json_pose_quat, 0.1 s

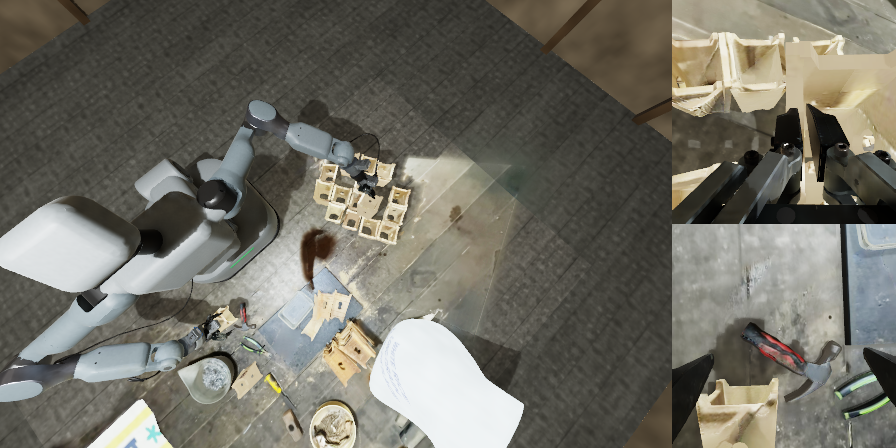R 238 -256 213, 9 39 -91, 100 -1 9, 101. L 305 713 333, 70 10 -70, 33 -92 20, 7. Camera 411 341 1449, -12 12 -98, 69 72 0
{"right": {"position": [0.238, -0.256, 0.213], "rotation": [0.111, -0.688, -0.695, -0.174], "gripper": 0.101}, "left": {"position": [0.305, 0.713, 0.333], "rotation": [0.028, 0.903, 0.194, 0.383], "gripper": 0.007}}

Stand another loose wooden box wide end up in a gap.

{"right": {"position": [0.216, -0.320, 0.199], "rotation": [0.073, -0.707, -0.695, -0.107]}, "left": {"position": [0.292, 0.786, 0.332], "rotation": [-0.022, 0.902, 0.225, 0.367], "gripper": 0.000}}
